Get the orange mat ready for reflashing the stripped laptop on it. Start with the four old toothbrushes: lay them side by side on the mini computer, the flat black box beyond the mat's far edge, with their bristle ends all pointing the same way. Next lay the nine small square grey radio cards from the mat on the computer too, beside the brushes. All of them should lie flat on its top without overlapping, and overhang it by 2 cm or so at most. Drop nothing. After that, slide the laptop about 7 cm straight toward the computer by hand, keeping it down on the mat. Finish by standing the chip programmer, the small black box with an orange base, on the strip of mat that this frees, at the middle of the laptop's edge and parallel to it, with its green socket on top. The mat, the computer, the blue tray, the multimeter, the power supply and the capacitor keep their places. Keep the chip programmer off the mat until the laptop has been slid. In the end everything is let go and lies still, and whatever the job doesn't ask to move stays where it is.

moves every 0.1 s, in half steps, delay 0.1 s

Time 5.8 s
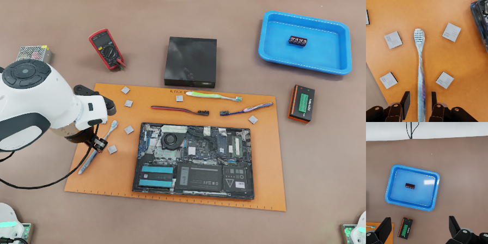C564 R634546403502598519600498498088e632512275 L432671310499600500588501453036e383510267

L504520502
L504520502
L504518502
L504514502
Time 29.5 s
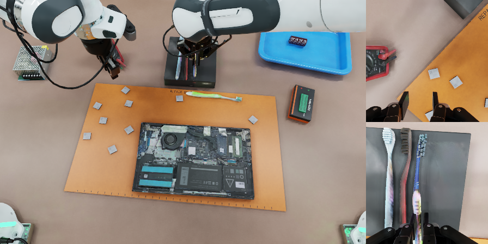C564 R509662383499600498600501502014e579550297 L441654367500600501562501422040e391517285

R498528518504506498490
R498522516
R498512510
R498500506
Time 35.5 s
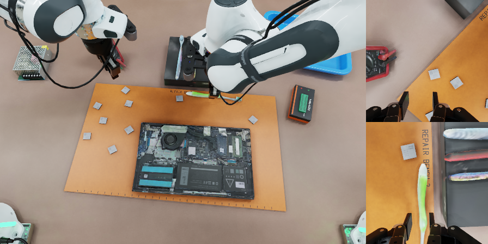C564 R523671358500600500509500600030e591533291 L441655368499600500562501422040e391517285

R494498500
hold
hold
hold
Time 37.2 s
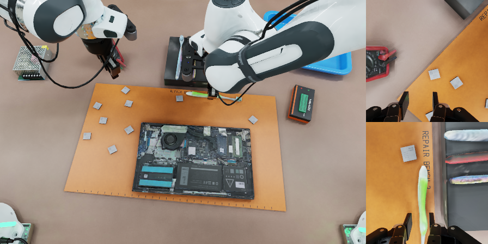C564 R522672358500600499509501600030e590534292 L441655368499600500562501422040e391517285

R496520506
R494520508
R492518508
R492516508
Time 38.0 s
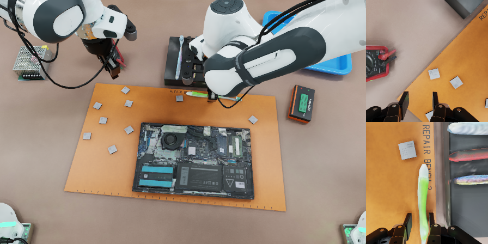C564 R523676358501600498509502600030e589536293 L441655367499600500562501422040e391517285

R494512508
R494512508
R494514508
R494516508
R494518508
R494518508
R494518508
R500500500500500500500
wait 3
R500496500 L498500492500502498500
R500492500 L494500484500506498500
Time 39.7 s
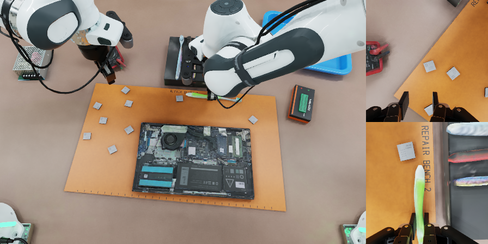C564 R522676358501600498510502599015e588536293 L438656361499600499554500416040e388515282

R502492500500498500486 L433512333502558498500
R502492500500498500486 L427532327502560500500
R502486500 L431554341504556500500
R502480500 L439566356504552500500
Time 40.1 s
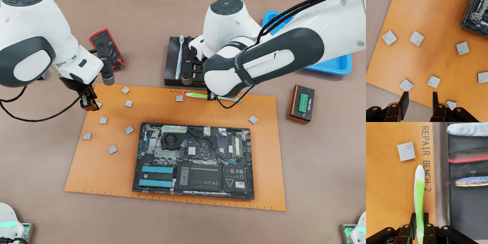C564 R522676358500600498510502600014e588536293 L429660338500600498528498404040e381510271

R504454500 L459566400504538500500
R504428498 L476562438502526500500
R502406508500484500490 L494548474502514502500
R502396518500470500490 L504544496502508502500
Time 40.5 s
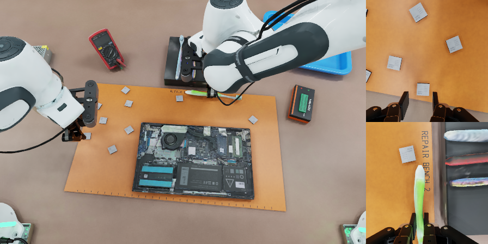C564 R522671358501600498508502600014e590535292 L421669321501600499510499401040e379509268

R500416540500440500490 L510540506
R498442560500418500490 L510538508
R497474576502400500490 L510532508
R493496586502390500490 L510526510
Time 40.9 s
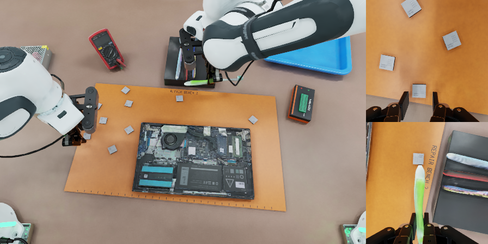C564 R521658363500600498477502597014e593531291 L420673320501600500509500400040e381510271

R487510592502386500490 L512520510
R483516596502384500490 L514516512
R479524598502384500490 L514514512
R477532600502384500490 L514514512
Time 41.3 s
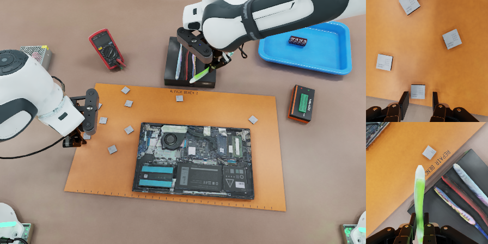C564 R520657375500600498426501568014e594536298 L420674320501600500508500400040e383511272

R479536592502394500490 L514514512
R479540586504402500490 L512512510
R483538566504430500490 L510512508
R486534548502454500490 L506508504
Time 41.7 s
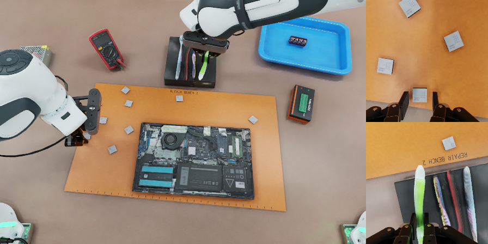C564 R518661386500600499402500519014e594545306 L421675321500600500506500400040e384511274

R492526530502476500490
R494520522502488500490
R498514516502494498490 L498496498
R500510514 L496496496
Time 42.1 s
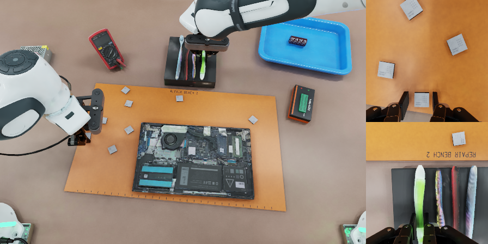C564 R516665389500600499400500505014e593550309 L422676321500600500507500400040e386512275

R502508514 L496496496
R502506512 L496496496
R502506512 L496496496
R504506512 L496496496
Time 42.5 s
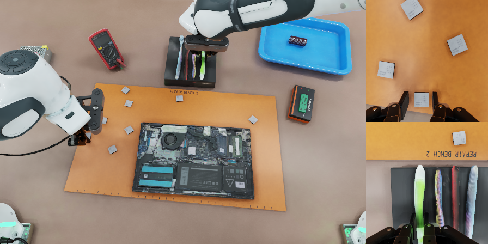C564 R516665390500600499400501504014e593551310 L422676321500600500507500400040e386512275

R502506510 L496496496
R502504508 L496496496
R500502504 L496496498
L496496498
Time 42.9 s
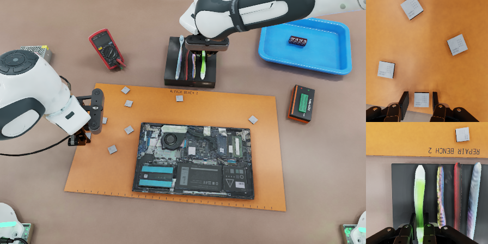C564 R517666391501600500400501503014e593552311 L422676321500600500507500400040e386512275

L496496498
L496496498
L496496498
L496496498
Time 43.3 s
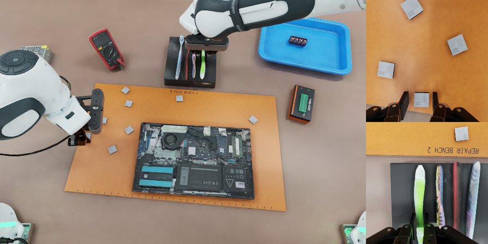C564 R516666391500600499400500503014e593552311 L422676321500600500507500400040e386512275

L496496498
L496496498
R502500500500500500514 L496496498500500500460
R502500500500500500507 L496494498500500500460
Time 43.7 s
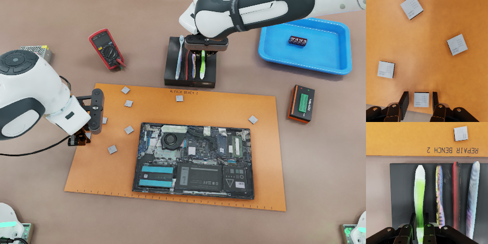C564 R516666391500600500400501504014e593552311 L422676321500600500507500400039e386512275

R502496500500500500507 L496494498498500500461
R502494500 L494498496498500500478
R502482500 L496498496498500500478
R502468500 L496498498498500500478
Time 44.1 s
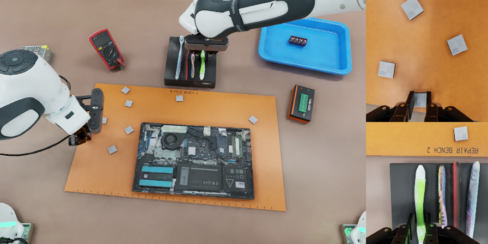C564 R516666391500600500400500504021e593552311 L422676321500600500507500400022e385512275

R504456498 L496490498
R504448496 L498484498
R516456476500508500500 L502456502
R530466458500514500500 L506428506
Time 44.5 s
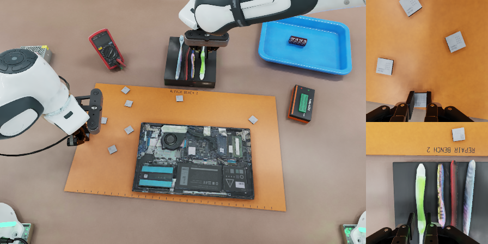C564 R516662392501600500400501505021e594550310 L421675321499600499508499400022e384511273

R559482418498530500519 L522404526
R585490383498540502519 L536390546504504496490
R609492357500550502519 L565408586506506494490
R627488341500554502507 L589432619506508494490
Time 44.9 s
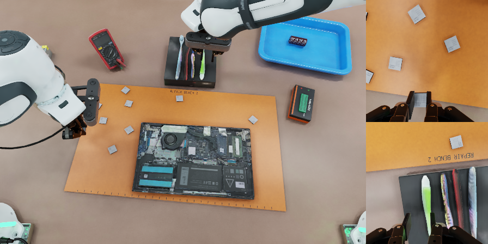C564 R522660382502600500402502522040e597540304 L423662324499600499508499400022e377509266

R637484335500558502500 L607466645504508496490
R641482335500558504500 L619496659502508498490
R639502339502560504500 L627520669498508500490
R637522341502560504500 L631538673498510500490
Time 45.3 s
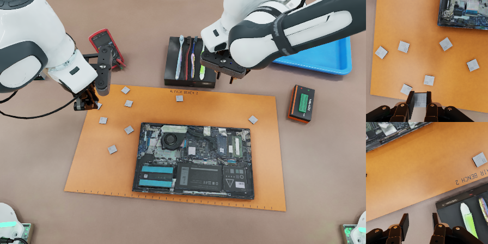C564 R535661363502600499411502545040e604527294 L434653340502600503505503400022e379510267

R625542355502556504500 L635544675496510500490
R613552367502552504500 L635544677498510500490
R581550405502540504500 L635540675498510500490
R556542438502528504500 L635536675500508498490
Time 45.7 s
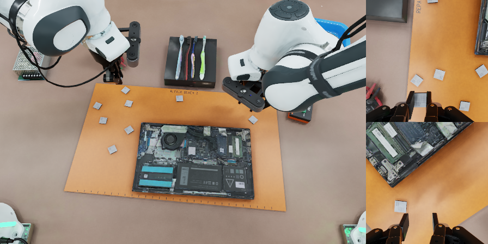C564 R552668342503600499425503566040e609519284 L450653363501600504502504400022e392517283

R532530470504518504500 L637534675500508498490
R518522490504510504500 L637536673500510496490
R510516498504506504500 L637546673498510496490
R508516502502504504500 L639558673498510496490
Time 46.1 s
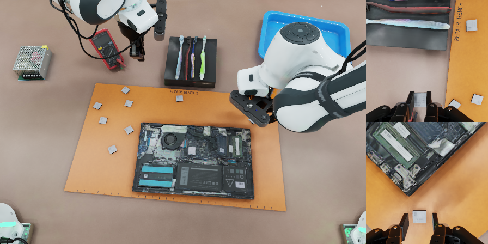C564 R556674336502600499431503572040e609519283 L466653386501600505499505400022e403529297

R506514502502504504500 L631570661498510496490
R506512504502504504500 L625578649500510496490
R506508504504504504500 L601578613500508494490
R506504504 L581574579500506494490
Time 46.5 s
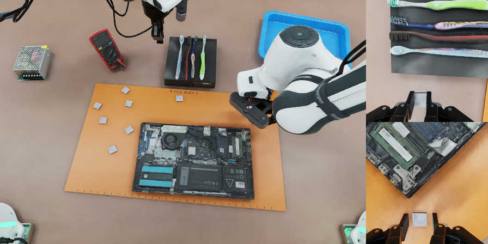C564 R556676336502600498431502572040e608520284 L481657408501600505496505400022e412551310

R508502504 L556564548500506494490
R508502504 L540552526498506496490
R508502502 L532542512498506496490
R508502500 L528536506498504496490
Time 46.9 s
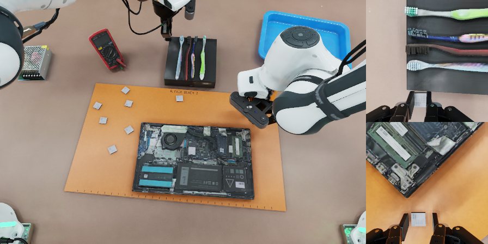C564 R556676337501600499431501572040e608520285 L485661414502600506495506400022e415563315

R506500498 L526536502498504496490
R502498498 L524536500498504496490
R500496498 L524538500498504496490
R500496498 L524538500498504496490
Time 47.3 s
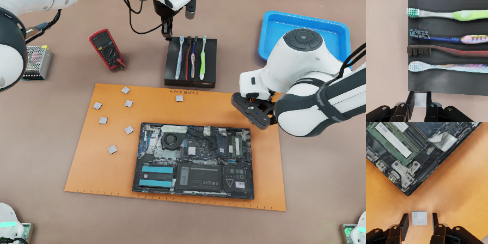C564 R557677337501600500432500573040e607520284 L485661414502600506495506400022e415564315

R500496498 L524538500498504496490
R500496498 L522534502
R500496498 L516526504
R500496498 L512514506
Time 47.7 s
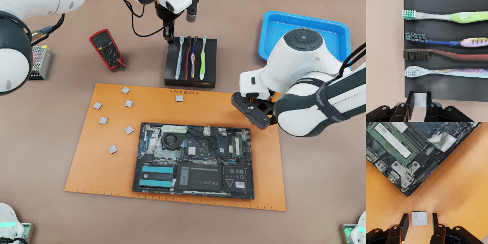C564 R557677337500600500432500573040e607520284 L487666414503600504494504400022e416567316

R500496500 L508502504
R500496500
R502496500
R502496500 L498498496
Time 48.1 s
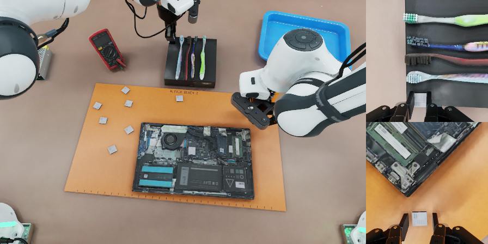C564 R557677337500600500432500574040e607520284 L488666415504600505494505400022e416570316

R502496500 L496498496
L496498498
L494498498
L494498498
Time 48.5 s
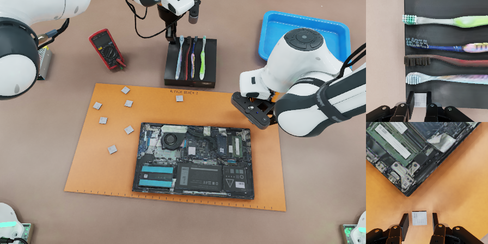C564 R557676337500600500432500574040e608520284 L489666414504600505493505400022e417570316

L494498498
L494498498
L494498498
L496498498
L496498496
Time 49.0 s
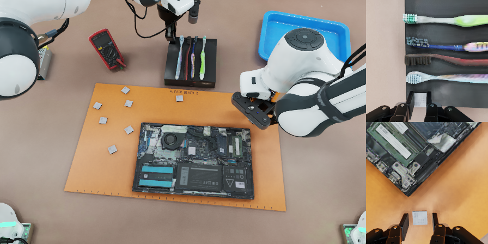C564 R557676336500600500432500574040e608519284 L488666415504600505493505400022e417570316

L496498496
L496498496
L498498496
hold
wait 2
